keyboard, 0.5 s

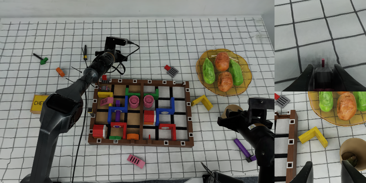R 312 626 218, 4 74 67, 100 0 -6, 28. L -91 841 589, 13 69 71, 98 1 -19, 19. Camera 866, 2 91 42, 100 -2 0

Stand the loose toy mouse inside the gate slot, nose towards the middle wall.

L> d71 r53 s33 k5 e16 j3 x19
